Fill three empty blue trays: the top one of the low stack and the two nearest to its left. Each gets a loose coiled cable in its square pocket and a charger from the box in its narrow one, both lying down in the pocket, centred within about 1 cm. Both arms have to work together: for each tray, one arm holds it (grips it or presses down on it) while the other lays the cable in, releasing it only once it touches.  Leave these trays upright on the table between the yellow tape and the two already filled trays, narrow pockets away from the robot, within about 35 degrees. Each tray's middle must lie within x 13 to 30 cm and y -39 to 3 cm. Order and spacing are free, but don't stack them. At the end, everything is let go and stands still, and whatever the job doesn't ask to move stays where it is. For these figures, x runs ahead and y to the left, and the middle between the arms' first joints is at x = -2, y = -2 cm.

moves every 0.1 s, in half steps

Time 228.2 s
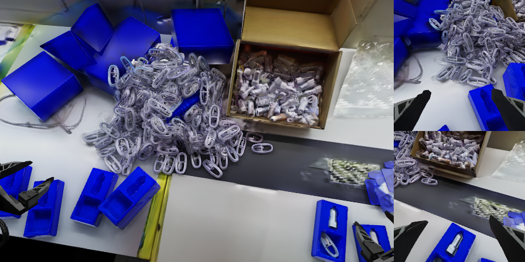C564 R601663273483558579597498522082e551647175 L401664304542558570585503447083e418648196

L505500503e498500502
L519500513502506500500e496504509
L537498526504514497500e492508520
L556494538506520497500e488512533
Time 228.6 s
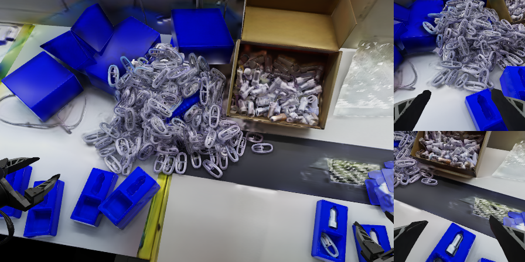C564 R601663273483558579597498522082e551647175 L406664307547557568581503442082e417649199

L574492547509526496500e485514541
L592488554509532496500e483514550
L606484555509536496500e480514559
L618480553512540500500e480512565
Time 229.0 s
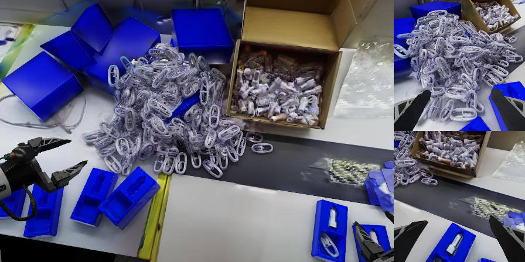C564 R601663273483558579597498522082e551647175 L426662317563551558566505425083e413651209

L625480546513544502500e479510571
L631480538513548504500e476506578
L631482528511550506500e475500582
L629486516512550510500e473494584
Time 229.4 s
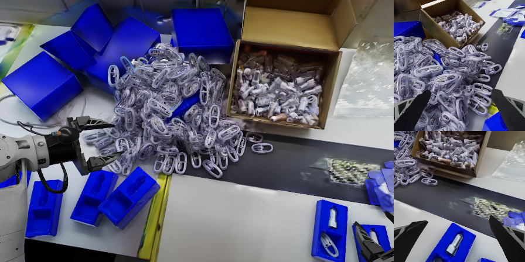C564 R601663273483558579597498522082e551647175 L453659324578549538536513408083e409652225

L621492506513550514500e475488584
L611500495512550518500e475482584
L597510486510550521500e473476584
L579520477509548525500e475470582
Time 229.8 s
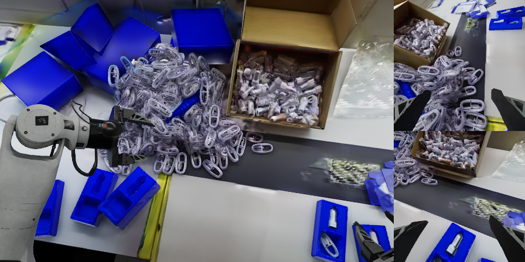C564 R601663273483558579597498522082e551647175 L475661321580558513499522403083e404648241

L560530472507546529500e474464576
L540536472506542529500e475460572
L520544474506538531500e475456564
L500550476506534533500e476454557
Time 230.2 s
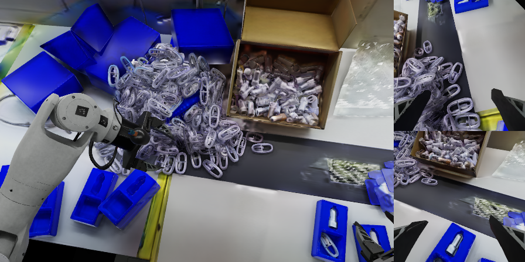C564 R601663273483558579597498522082e551647175 L483669315567574493466522409083e399641254

L482554479504532534500e477454551
L468554482502528532500e478454545
L457550486500522531500e478454537
L447546490500518531500e479456530
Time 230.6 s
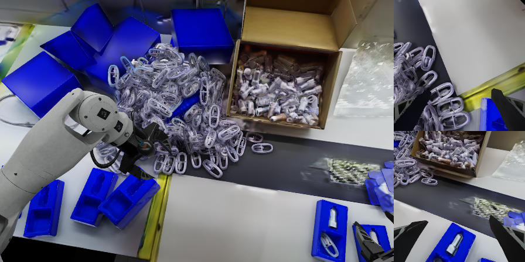C564 R601663273483558579597498522082e551647175 L476681311547587482445512417083e394632262

L444540494501516528500e482460524
L444532496500514524500e483464519
L449526497500510520500e486470515
L455522498499506516500e488476510
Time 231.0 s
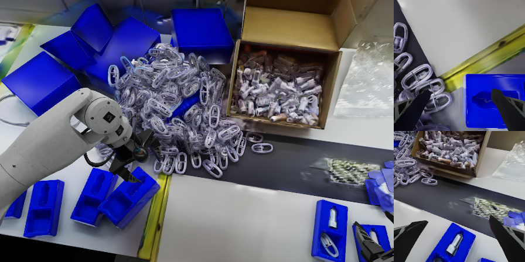C564 R601663273483558579597498522082e551647175 L466687309531593478437503422083e392625266

L465516498500504512500e491482506
L480508500501504508500e494490503
L492502501e498496502
hold
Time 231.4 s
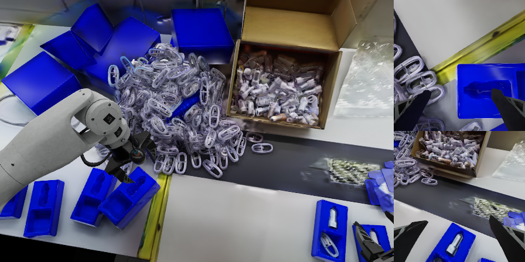C564 R601663273483558579597498522082e551647175 L463689309526594478436500423083e391623267

hold
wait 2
R497502507500498502500e503502504
R489508529503494504500e512508518
R477516559505488507500e521518537
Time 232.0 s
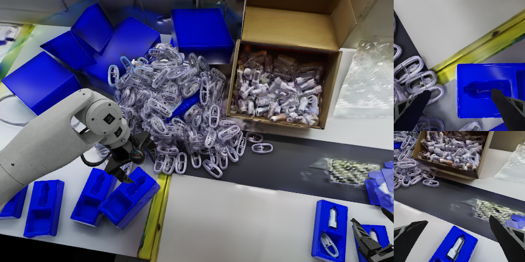C564 R600665277480557579597499525082e553648178 L463689309526594478435500424083e391623267

R465520586508480509500e533524555
R453522608508474509500e542524572
R440522623507468507500e548522585
R429522629505464505500e553516596
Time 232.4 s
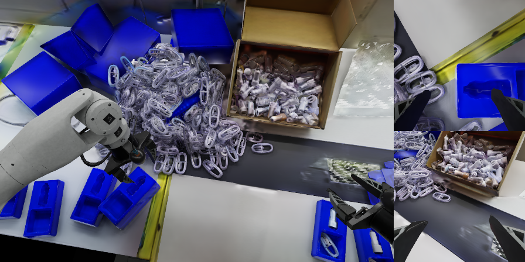C564 R590670299462552576590502544082e561652192 L463689309526594478435500424083e391623267

R425520630500462500500e556508603
R426520624497460494500e559496607
R432518613496462489500e558484605
R447522595491466483500e555474600
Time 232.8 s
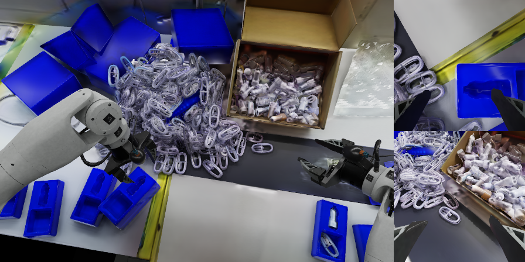C564 R575674323446557562575500566082e573651213 L463689309526594478435500424083e391623267

R466524580490468478500e552466594
R485524564489472474500e548460585
R505524548487478474500e542456572
R519520535487484476500e537458558
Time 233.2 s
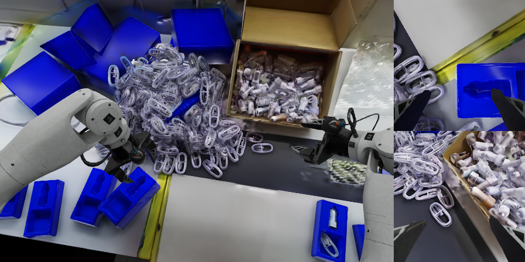C564 R573680335447571547561494579082e582644229 L463689309526594478435500424083e391623267

R527516525490490478500e528462544
R525512516490494481500e520470531
R518508509494496489500e514482518
R509502504e505492507
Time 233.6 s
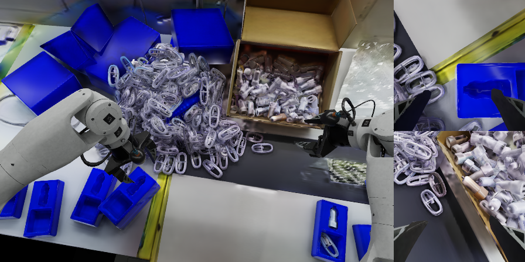C564 R577682338453579541557492582082e586639235 L463689309526594478435500424083e391623267

R504502499
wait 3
R498502500e500500500
R485502505500494498500e501498506
R467504510500490498500e501494514
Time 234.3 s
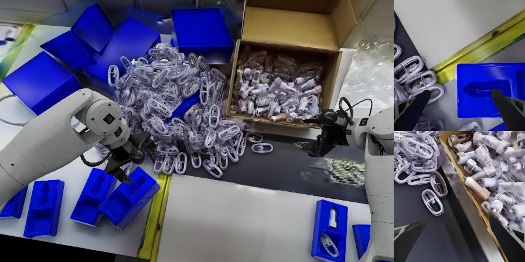C564 R575682339453579539554491583082e586638236 L463689309526594478435500424083e391623267

R450504515500486498500e500490522
R438508518499480496500e499486529
R430508517499476494500e501482536
R428512516497476493500e499478541
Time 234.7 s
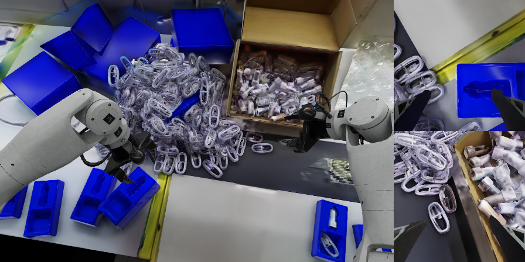C564 R562684341451581531542491590082e586635242 L463689309526594478435500424083e391623267

R427516512496474489500e500474543
R430518507495472487500e498470545
R437522502493472487500e498468545
R449526497493474485500e498464543
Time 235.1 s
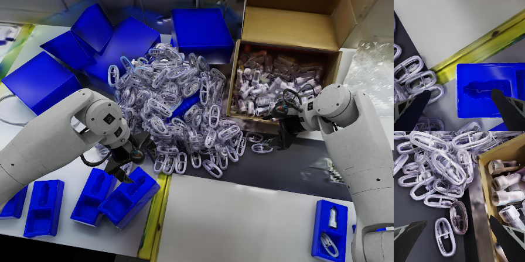C564 R549689342453587518522492597082e586629250 L463689309526594478435500424083e391623267

R464528492495476483500e499462539
R478530490494476481500e501460536
R496530489492480479500e500460535
R510528488494482477500e500460533
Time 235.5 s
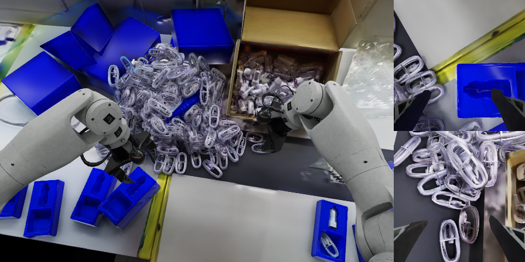C564 R546695339464593507506495600082e586621257 L463689309526594478435500424083e391623267

R518526488494484479500e501460526
R528522489494488481500e500462524
R535518493496490480500e502466520
R535514493497492482500e501470516
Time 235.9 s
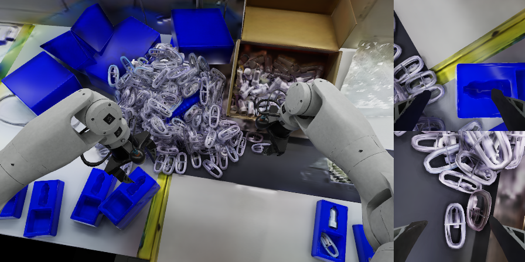C564 R552700337477597500497499600082e586614262 L463689309526594478435500424083e391623267

R531510494497496486500e500476512
R524506498498496490500e500482508
R516502499499498494500e499490506
R505500503e499496504
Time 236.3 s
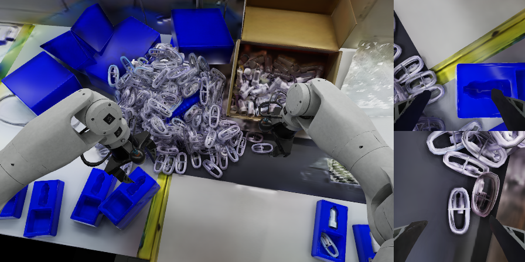C564 R556701336483599498495501600082e587611263 L463689309526594478435500424083e391623267

hold
R496498503
R496498503
R496498501
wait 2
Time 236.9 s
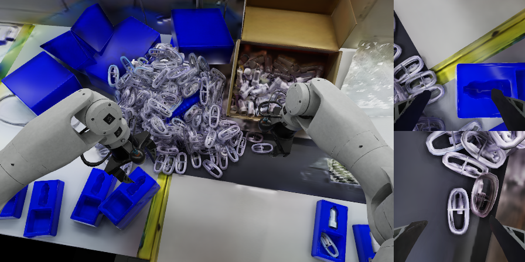C564 R556701336483599498495501600082e586611263 L463689309526594478435500424083e391623267

hold
hold
R502506500500500500460 L500504500500500500460
R504512501500502500460 L502508500500500500460
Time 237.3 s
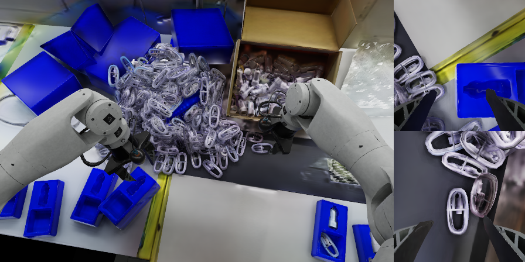C564 R556701336483599499495500600058e586611263 L462689309526594478435500424059e391623267

R506520499500502500470 L504514499498500500465
R506526497498500500489 L507518497498500498484e496480513
R503532495 L507522497500500498494e492474514
R500534498 L496522503
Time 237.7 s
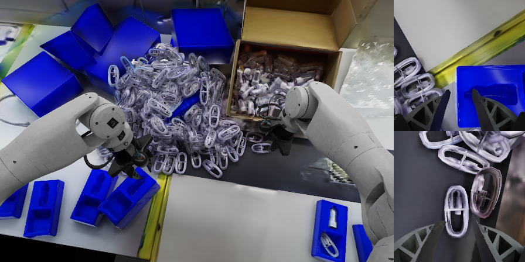C564 R557706336483599499495500600038e585612264 L464693308526594478435500424034e390621268

R499526496 L500516502
R501518496 L502514500
R502518498 L504514499e498484511
R502514498500500498479 L502510500500500500466e498482511
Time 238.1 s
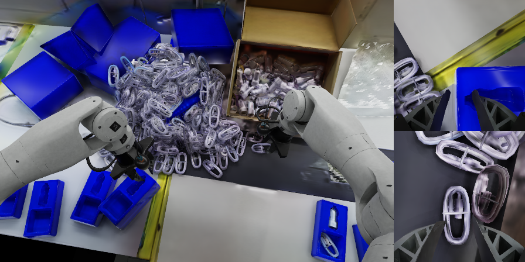C564 R556709336483599499495501600034e583614265 L464696308526594477435500424026e390620269

R501506496500500498479 L495500505500500502466
R502502498500500500488 L499498504500498500481
R502504498500500500489 L500500502500498500492
R504504497500502500489 L500500502500500500492
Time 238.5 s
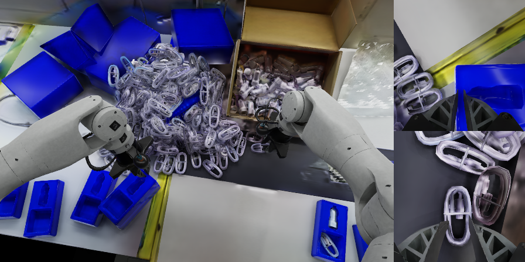C564 R556710336483599499495500600029e583614264 L464696308526594478435500424009e390619270

R504502497 L500500500500500500492
R510480498 L500478500
R516458499 L500456500
R508444478 L526446489
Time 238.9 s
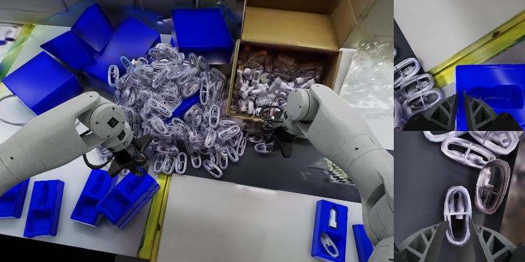C564 R559705334484599498496501600029e587612262 L464691308525594477435499424009e390617271

R493444450 L552448474
R486446434 L566448463e509476527
R484444436 L569448465e512472532
R489464465 L538468485
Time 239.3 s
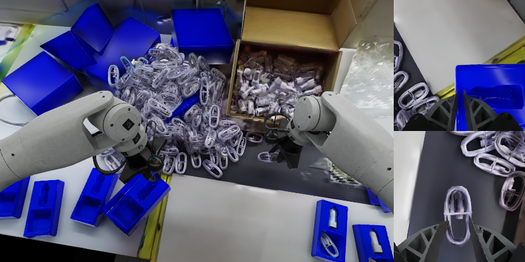C564 R557696322484599498497501600029e596607253 L476681301526594477436499423009e391614274

R493486493 L514486497
R496494503
R497494505
R497494505
R499496504
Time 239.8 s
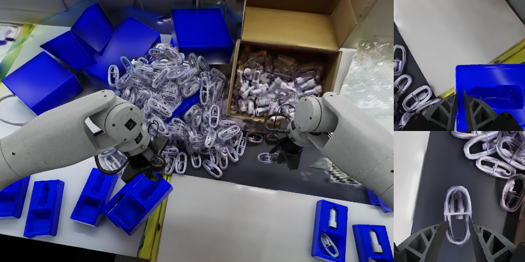C564 R557695322483599499496501600029e597607252 L476680301526594478435500424009e392614275

R498496502
hold
hold
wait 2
R496498501e500498502
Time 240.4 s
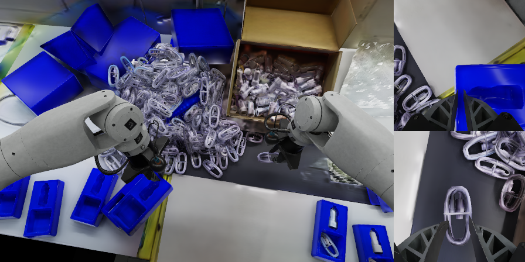C564 R557694322483599499496500600029e597606252 L476680301526594478435500424009e392614275

R486494503503498504490e500492502
R472490505507498505490e502484502
R463484507509500506490e506474501
R458480504510502510490e508466500
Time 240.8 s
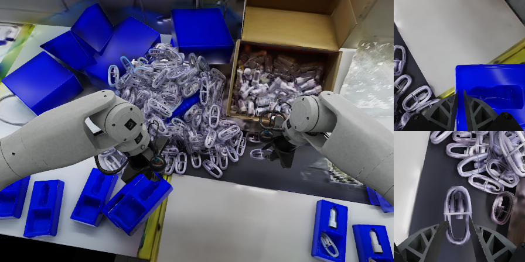C564 R549691324477597504496495600029e598602252 L476680301526594478435500424009e392614275

R455476500510504512490e509460496
R456476492510508512490e511454494
R457476486510512512490e513450492
R465478476506516511490e512448488
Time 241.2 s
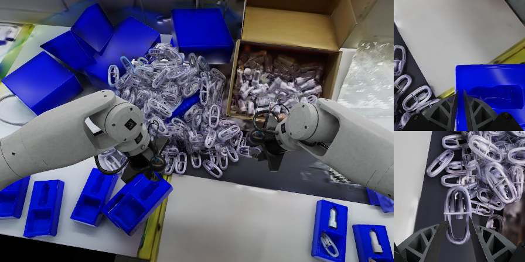C564 R539686323468594514506487599029e600593251 L476680301526594478435500424009e392614275

R476482470504522509490e511446484
R487486464502526510490e512446477
R499490453499532506490e513446471
R513494449496536503490e512450467
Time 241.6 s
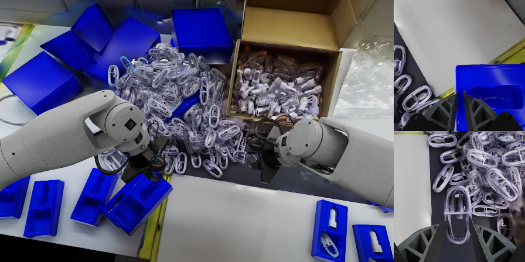C564 R536682316465591522528488595029e603582246 L476680301526594478435500424009e392613275

R521500439494538501490e511452463
R532504433492542500490e511456459
R539508424489542498490e510462457
R540510419487542494490e508468458
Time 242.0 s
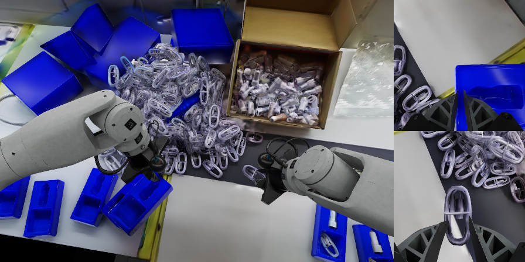C564 R543683302473593526557493582029e605574238 L476680301526594478435500424009e392613275

R539510413484540493490e506474458
R534508412484536493490e507478460
R529508413482532493490e505484462
R521506417484528493490e504488467
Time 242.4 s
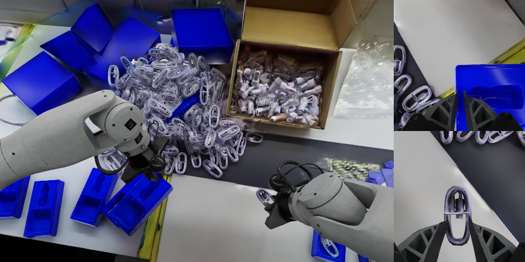C564 R549685285485597521576498565029e606570231 L476680301526594478435500424009e392613275

R517504426487522494490e505490471
R510502435487516496490e503494475
R510502453489512496490e503498483
R503502471493508497490e502500491
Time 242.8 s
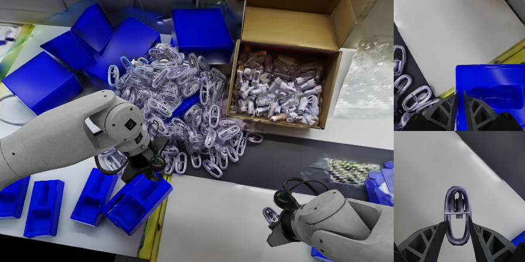C564 R552685273490599514583501556029e606568226 L476680301526594478435500424009e392613275

R502502487e501500496
R501502496
hold
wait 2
L512502500500498498491e505502503
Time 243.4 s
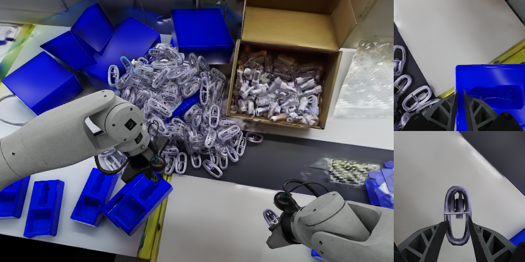C564 R552685272490599513583501555029e606568226 L477680301526594478435500424009e392614276

L543506502497492493491e516510511
L585512507493486485491e537520524
L620516508490480479491e555526534
L644520510488474480491e573530543
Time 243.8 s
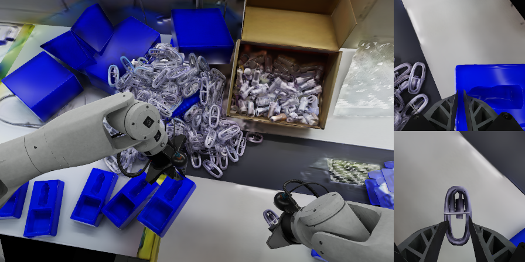C564 R552685272490599513583501555029e606568226 L495683303540589477447502415009e400618280

L656526509487472484491e590532546
L662532508488470490491e606530545
L660540505491468496491e615526539
L646544499494470503491e620520532
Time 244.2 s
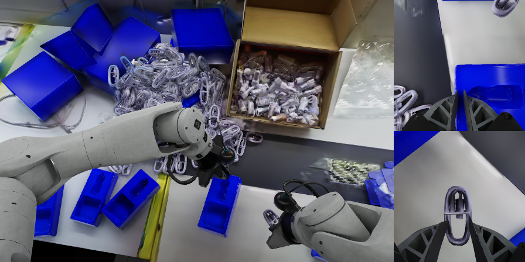C564 R552685272490599513584501555029e606568226 L527690305550585482470497405009e421623288

L629548492496474511491e624514524
L612546489501478516491e623508514
L591544487505482517491e613502505
L572536484508486519491e600496500
